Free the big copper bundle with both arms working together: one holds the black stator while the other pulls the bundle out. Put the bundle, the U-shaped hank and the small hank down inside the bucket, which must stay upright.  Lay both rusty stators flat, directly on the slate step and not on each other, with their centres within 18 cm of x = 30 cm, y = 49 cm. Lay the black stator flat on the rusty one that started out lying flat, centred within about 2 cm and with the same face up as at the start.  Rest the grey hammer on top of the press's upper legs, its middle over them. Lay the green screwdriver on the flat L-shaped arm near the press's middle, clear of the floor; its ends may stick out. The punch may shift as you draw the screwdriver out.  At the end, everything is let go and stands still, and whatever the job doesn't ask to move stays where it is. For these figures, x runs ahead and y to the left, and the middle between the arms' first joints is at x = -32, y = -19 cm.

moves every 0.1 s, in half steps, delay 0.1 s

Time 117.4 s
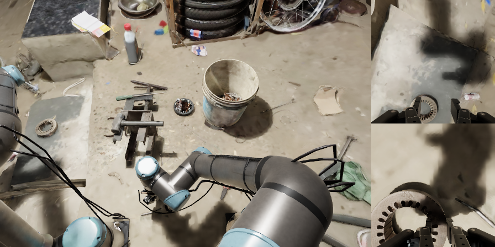C556 R470743317500600500441500419026 L300705389500600500413500451050

R503508505
R503506505
R501506506
R500506504
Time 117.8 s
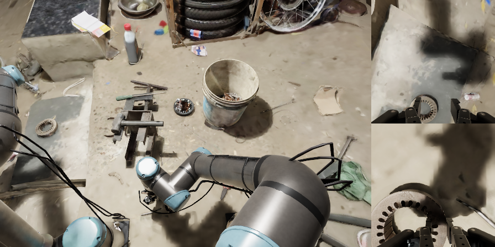C556 R470744317500600500441500419026 L300705389500600500413500451050

R500506504
R502504504
R502506504
R504506503
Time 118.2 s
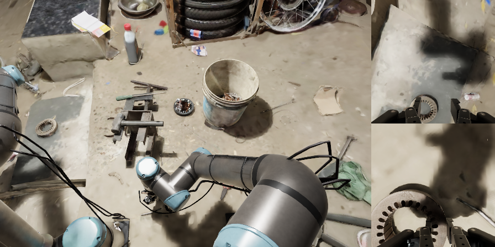C556 R470745317500600501441500419026 L300705389500600500413500451050

R500500500
hold
hold
hold
hold
